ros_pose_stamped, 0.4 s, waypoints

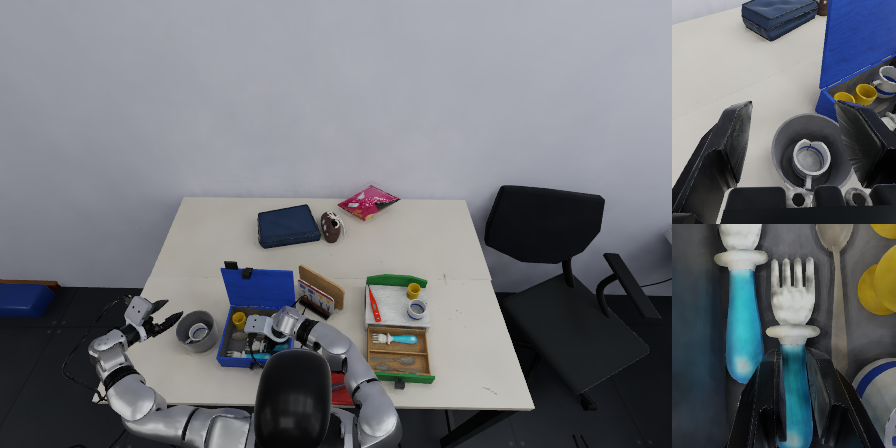R 267 135 27, -6 43 -90, 100 -5 -8, 18. L 305 373 181, 78 -50 -37, -54 -84 0, 57. Camera -116 -47 1008, 66 -2 -75, -1 -100 1
right_pose: {position: {x: 0.2665, y: 0.1354, z: 0.0266}, orientation: {x: -0.712, y: -0.666, z: -0.131, w: 0.182}}
right_gripper: {position: 0.0181}
left_pose: {position: {x: 0.3051, y: 0.3733, z: 0.1806}, orientation: {x: 0.795, y: -0.230, z: 0.539, w: 0.157}}
left_gripper: {position: 0.0574}

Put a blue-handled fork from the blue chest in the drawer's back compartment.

right_pose: {position: {x: 0.2697, y: 0.1455, z: 0.1117}, orientation: {x: -0.728, y: -0.653, z: -0.142, w: 0.156}}
right_gripper: {position: 0.0040}
left_pose: {position: {x: 0.3051, y: 0.3732, z: 0.1806}, orientation: {x: 0.795, y: -0.231, z: 0.539, w: 0.158}}
left_gripper: {position: 0.0565}
